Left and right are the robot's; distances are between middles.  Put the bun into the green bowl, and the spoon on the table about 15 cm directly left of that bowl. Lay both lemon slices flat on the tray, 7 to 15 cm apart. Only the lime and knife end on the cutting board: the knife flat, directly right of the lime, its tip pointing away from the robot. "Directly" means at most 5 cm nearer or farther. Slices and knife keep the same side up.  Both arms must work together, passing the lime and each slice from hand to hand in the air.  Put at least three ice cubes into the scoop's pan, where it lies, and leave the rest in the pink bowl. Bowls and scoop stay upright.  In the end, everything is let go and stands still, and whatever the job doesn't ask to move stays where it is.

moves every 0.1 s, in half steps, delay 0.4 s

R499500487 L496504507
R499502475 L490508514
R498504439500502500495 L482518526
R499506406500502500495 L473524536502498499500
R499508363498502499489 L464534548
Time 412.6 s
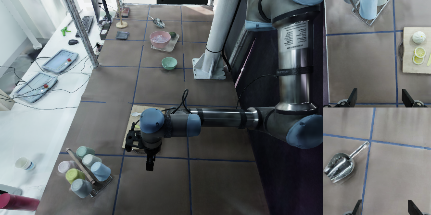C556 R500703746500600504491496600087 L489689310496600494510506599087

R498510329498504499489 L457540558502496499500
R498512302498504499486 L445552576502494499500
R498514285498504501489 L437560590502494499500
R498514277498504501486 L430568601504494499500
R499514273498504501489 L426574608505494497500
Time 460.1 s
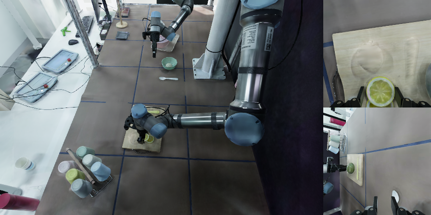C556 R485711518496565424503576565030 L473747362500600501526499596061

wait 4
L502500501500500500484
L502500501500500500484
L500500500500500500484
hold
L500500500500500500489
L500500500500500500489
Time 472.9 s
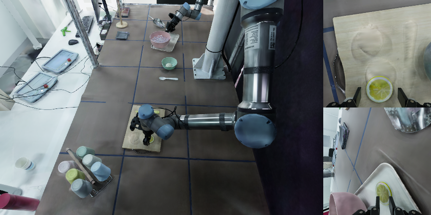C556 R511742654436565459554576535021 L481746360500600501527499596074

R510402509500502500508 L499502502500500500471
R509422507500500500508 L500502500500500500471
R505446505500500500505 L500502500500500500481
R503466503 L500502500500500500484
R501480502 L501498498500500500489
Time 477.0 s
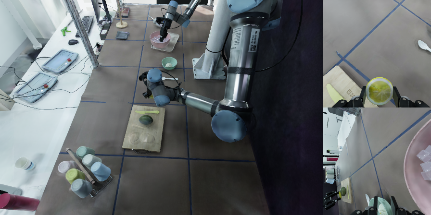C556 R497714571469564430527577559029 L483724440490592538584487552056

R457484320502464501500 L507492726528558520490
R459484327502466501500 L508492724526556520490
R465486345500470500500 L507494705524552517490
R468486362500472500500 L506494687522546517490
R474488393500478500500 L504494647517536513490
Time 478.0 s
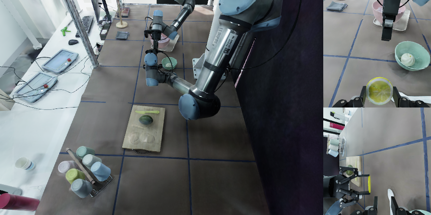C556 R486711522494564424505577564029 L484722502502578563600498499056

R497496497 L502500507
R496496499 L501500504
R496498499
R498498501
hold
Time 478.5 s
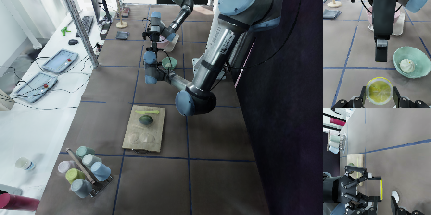C556 R485711518496564424503576564029 L484722507504576564600500495056

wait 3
R501504496
R502508492
R501514482
R501522473
R503530459
R503538453
R503538453500500500494
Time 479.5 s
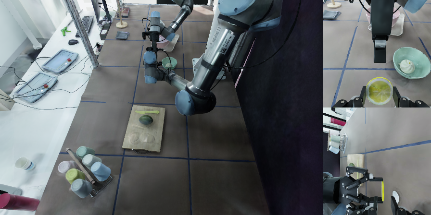C556 R484711517496564424503576564029 L484722507504576565600499495056

R502536455500500500494
R502528463500500500493
R502522471
R503514480500500500473
R503510488500500500477
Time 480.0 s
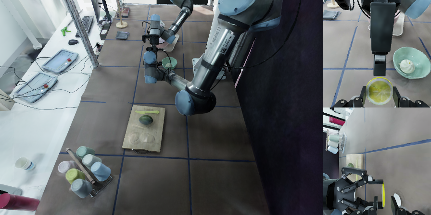C556 R484716512496564424503576564029 L484722507504576565600499495056

R504506493500500500477
R504504495500500500478
R504502495500500500485
R504502495
R503502497
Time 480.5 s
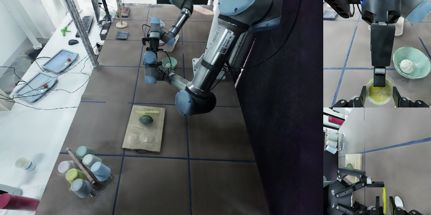C556 R484718509496565424503576564014 L484722507504576565600499495056

R503502497
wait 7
L499498504499500502518
L499498504499500502518
L499498504499500502518
L499496504500500500518
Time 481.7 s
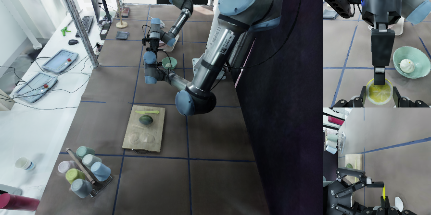C556 R484718509495565424503576564003 L484722507504576564600499495056

R502490509 L502496494500502500512
R500482521 L501494488
R506466554500502500497 L499488473
R509454586500506500497 L498486456
R524458629500512500497 L495480438500500500505
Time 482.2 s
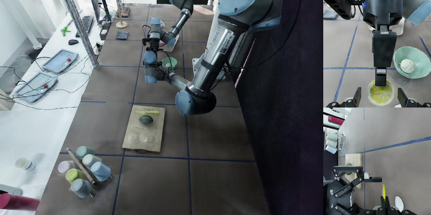C556 R485718508496565424503576564003 L484722507503577564600500495073

R539468663500518500497 L494476426500500500505
R553478689500524500497 L495470407500500500508
R560486706500530500497 L494466395500500500508
R567490714500532500497 L493464392500500500507
R572494718500534500497 L495464393500500500506
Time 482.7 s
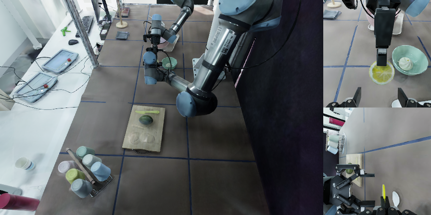C556 R487714519494564424505576564003 L484720502504577564600500494074

R574494718500534500497 L494468405500500500505
R574494718500534500497 L495472415
R574494718500534500497 L496478432
R574494718500534500497 L497482445
R573494720500536500497 L498488462
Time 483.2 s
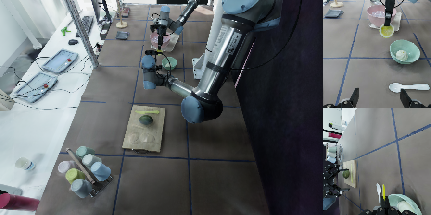C556 R498713554481565426516576563003 L483715486504577564600500494085

R573494720500536500497 L499492475
R573494720500536500497 L498496485
R573494720500534500497 L498498491
R573494720500534500497 L499498496
R573494720500534500497
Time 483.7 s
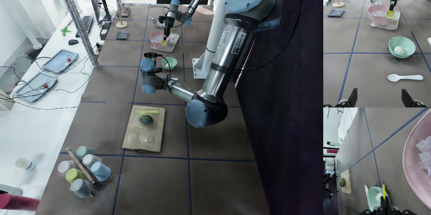C556 R508713583469565430526576559003 L483712478504577564600500494087

R574494718500534500497
R572494716500534500497
R563526690500530500497
R553560667500526500497
R535598620500518500497
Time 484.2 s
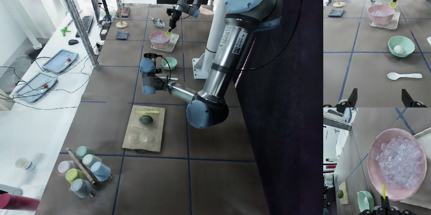C556 R519713616457565437536576554003 L483712477504577564600500494087

R521626579500512500497
R512634545500508500497
R506634523
R504614509
R501596504
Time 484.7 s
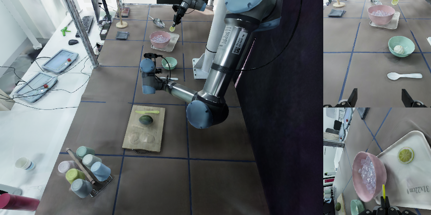C556 R528723641449565443543576548003 L483712477504577564600500494087

R499568502
R499546502
R500526500499500502519
R498512499499500502519
R501506502499500502519
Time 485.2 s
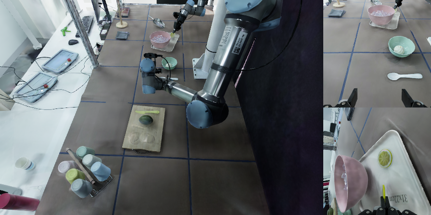C556 R528739643448565444544576548003 L483712477504577564600500494087

R503502505500500500519
R509502511500500500513
R514502516
R523502529
R530500540
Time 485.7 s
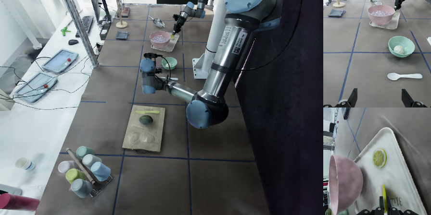C556 R529742643448565444544576547022 L483712477504577564600500494087

R530476540500500500505
R529452537500500500505
R524418532500500500528
R520392524500500500528
R515384521500500500540
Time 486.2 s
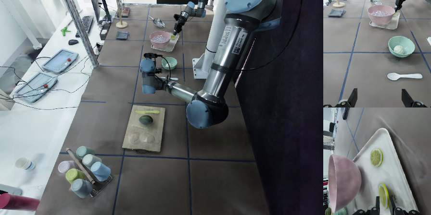C556 R532742647448565444544576548021 L483712477504577564600500494087

R512384518500502500540
R507404512500502500540
R506424510500502500539
R502450507500500500532
R501470504500500500522
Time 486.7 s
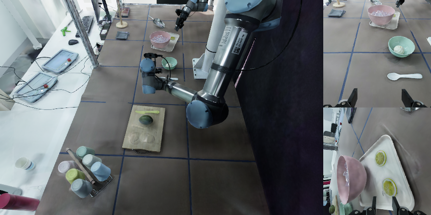C556 R535729650448565444544576548048 L483712477504577564600500494087

R501484504500500500517
R499490502500500500507
R499494502
R499496502
hold
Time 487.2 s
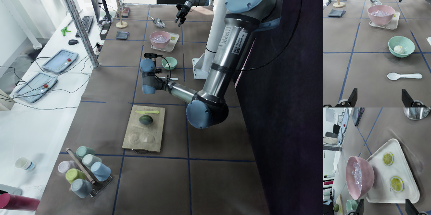C556 R536720651448565444544576547087 L483712477504577564600500494087

hold
hold
hold
hold
hold
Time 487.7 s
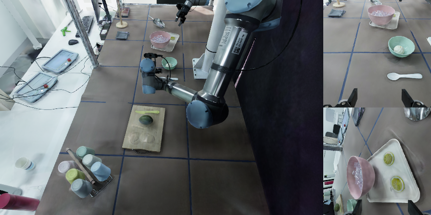C556 R536719652448565444544576547087 L483712477504577564600500494087

hold
hold
hold
hold
hold
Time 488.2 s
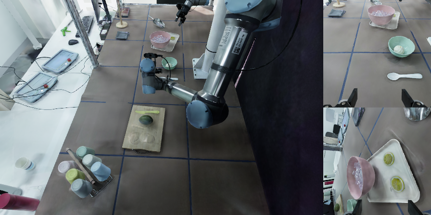C556 R536719652448565444544576547087 L483712477504577564600500494087

hold
hold
hold
hold
hold
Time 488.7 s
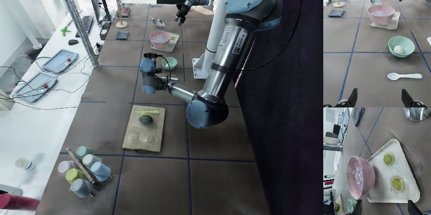C556 R536719652448564444544576547087 L483712477504577564600500494087

done
